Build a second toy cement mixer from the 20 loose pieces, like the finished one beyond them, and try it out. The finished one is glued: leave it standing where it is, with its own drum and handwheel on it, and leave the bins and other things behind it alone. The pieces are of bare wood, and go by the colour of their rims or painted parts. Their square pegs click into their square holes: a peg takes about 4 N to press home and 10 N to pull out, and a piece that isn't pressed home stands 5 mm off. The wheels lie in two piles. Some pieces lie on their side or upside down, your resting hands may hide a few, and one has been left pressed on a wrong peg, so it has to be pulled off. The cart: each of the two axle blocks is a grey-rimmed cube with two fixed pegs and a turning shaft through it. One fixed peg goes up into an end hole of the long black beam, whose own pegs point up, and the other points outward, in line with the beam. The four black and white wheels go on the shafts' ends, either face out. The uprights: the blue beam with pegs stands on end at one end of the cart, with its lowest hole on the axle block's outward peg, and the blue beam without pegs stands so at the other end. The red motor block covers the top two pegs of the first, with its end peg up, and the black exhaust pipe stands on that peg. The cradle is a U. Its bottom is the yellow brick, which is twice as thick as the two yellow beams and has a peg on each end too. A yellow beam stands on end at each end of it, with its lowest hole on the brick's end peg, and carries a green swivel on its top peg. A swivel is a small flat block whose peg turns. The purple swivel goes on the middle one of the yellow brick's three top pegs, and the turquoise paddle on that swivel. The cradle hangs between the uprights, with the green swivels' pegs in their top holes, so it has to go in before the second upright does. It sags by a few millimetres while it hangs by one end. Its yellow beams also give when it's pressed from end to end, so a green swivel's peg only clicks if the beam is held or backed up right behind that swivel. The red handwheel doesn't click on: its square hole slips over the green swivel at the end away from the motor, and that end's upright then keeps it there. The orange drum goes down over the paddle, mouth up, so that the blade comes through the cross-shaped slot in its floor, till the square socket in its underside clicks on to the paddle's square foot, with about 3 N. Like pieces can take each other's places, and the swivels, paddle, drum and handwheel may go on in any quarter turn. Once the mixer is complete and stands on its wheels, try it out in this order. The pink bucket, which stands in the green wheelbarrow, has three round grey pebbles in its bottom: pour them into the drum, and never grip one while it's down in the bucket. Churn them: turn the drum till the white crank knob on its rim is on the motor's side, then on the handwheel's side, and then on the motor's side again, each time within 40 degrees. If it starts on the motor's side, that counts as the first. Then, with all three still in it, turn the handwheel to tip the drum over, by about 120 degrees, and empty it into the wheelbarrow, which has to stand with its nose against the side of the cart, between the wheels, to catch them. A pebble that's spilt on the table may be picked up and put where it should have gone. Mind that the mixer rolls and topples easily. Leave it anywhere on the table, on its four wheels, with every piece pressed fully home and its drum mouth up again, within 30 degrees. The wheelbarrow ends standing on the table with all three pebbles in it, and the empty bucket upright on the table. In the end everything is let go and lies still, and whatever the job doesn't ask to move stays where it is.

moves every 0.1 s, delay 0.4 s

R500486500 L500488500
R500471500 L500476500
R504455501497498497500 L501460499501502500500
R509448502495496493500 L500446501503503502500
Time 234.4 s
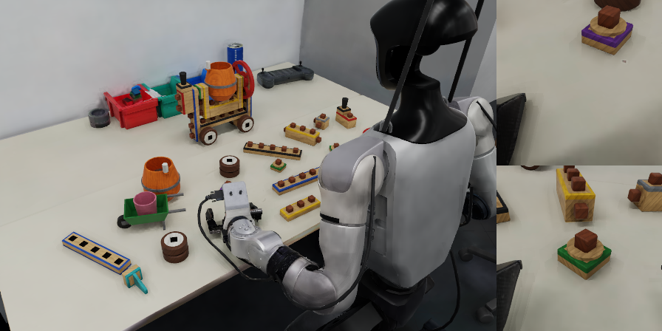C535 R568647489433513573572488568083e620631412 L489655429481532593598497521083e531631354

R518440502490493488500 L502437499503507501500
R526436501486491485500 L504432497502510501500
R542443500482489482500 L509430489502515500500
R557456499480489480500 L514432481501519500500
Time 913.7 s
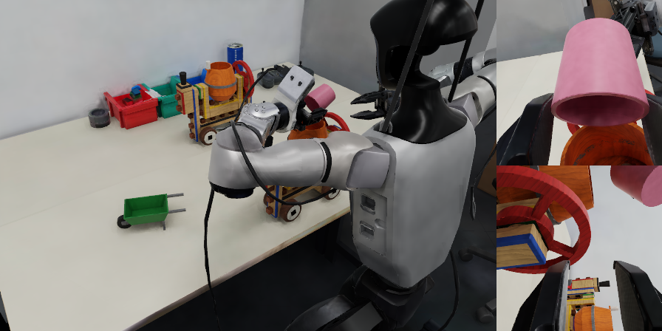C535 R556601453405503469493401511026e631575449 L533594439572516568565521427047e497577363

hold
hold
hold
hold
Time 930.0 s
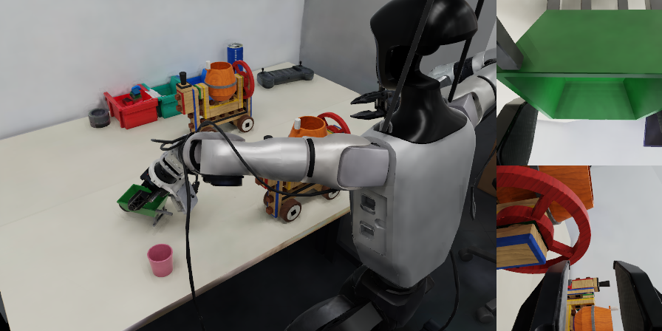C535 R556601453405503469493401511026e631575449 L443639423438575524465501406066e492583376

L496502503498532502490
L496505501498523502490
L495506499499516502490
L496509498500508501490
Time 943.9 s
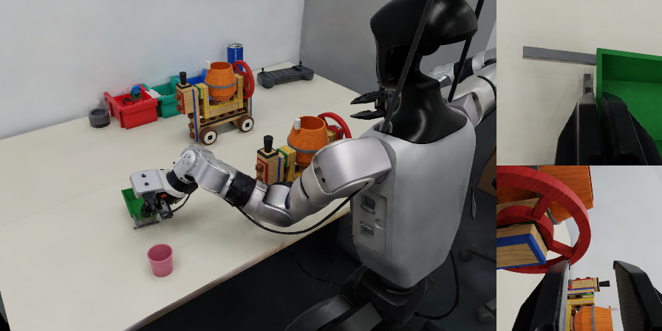C535 R556601453405503469493401511026e631575449 L446645415431572501459460582003e516627398

L503473502500503501498
L511471508499513503498
L518477512497523505498
L527484518496532507498
L532485524496537507498
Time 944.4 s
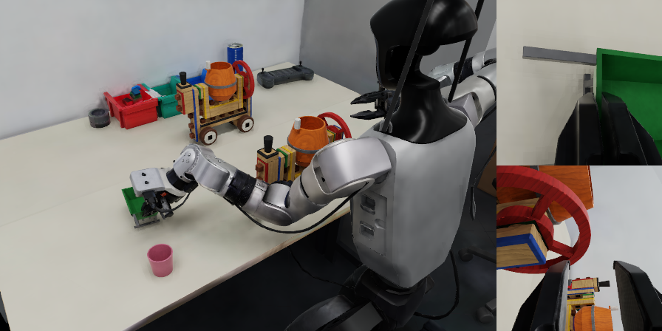C535 R556601453405503469493401511026e631575449 L447642416431572502460460583003e515627399

L534485526496539507498
L534486526496539507498
L534487523496539508498
L534485523497539508498
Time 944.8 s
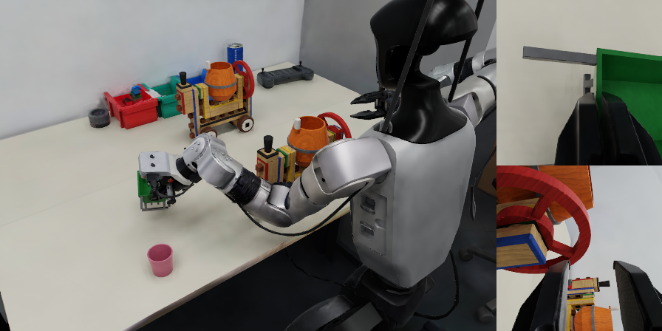C535 R556601453405503469493401511026e631575449 L454635420430569521490462592003e515627398

L535486524497540508498
L540488529496541505498
L541488530497541504498e462468435
L540490526496539504498
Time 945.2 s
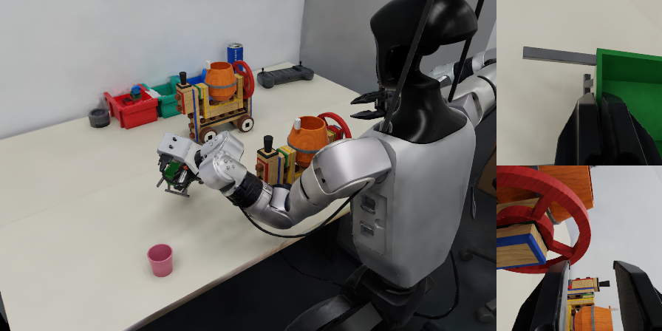C535 R556601453405503469493401511026e631575449 L463631426438565544529467590003e514627394

L545491532499540501498
L540489525497538502498
L533489519495536505498e484473508
L529490516495535506498e486472511
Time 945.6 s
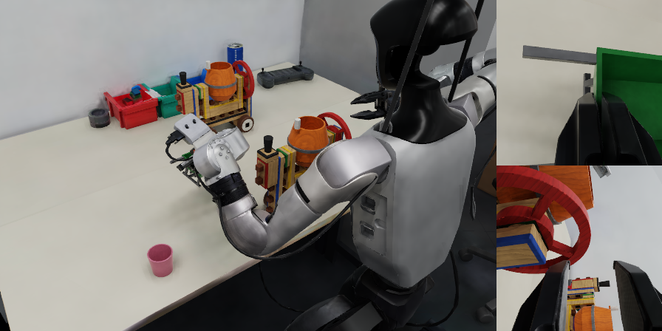C535 R556601453405503469493401511026e631575449 L472625433456563564571480568003e502621376

L528493516495534506498
L529494518495534505498
L526499516495534507498
L525504517495534507498
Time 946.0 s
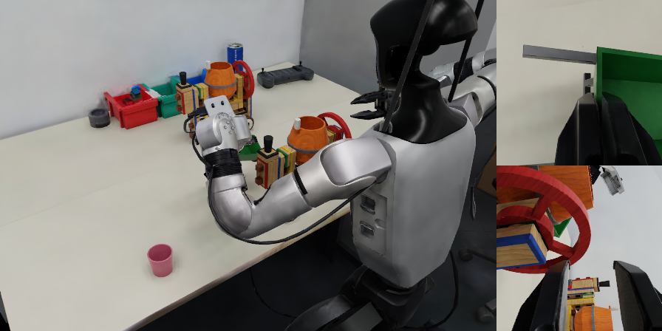C535 R556601453405503469493401511026e631575449 L488620444492565575597487521003e495610378

L526510519497535507498
L528514521497536507498
L525519520497535507498
L526520521497535507498
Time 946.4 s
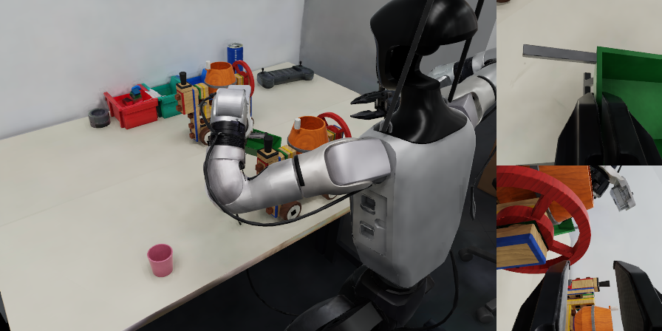C535 R556601453405503469493401511026e631575449 L498619449518570569598492483003e492602382

L522520519498530506498
L517518517499526505498
L507518511499515502498
L501519508499507500498
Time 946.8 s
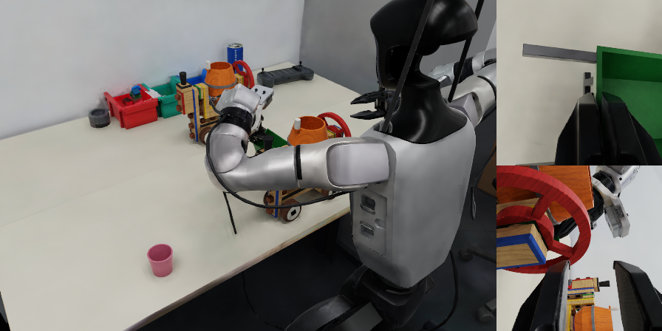C535 R556601453405503469493401511026e631575449 L510626457543576549578497437003e492596390

L497509505
L498501505
L497494505503499498498
L498493506503498498498
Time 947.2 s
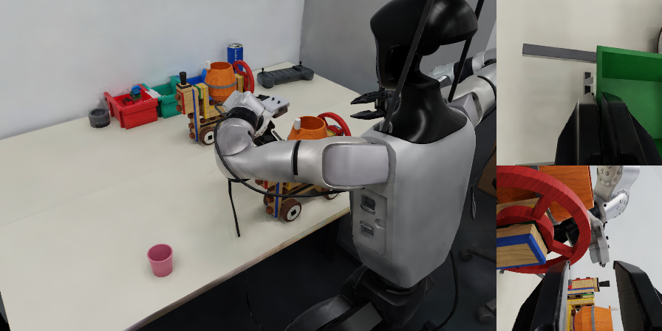C535 R556601453405503469493401511026e631575449 L515633461549580535561496421003e495597398

L498493506503498498498
L498492506503498499498
L499492506503499499498
L499492505503499499498
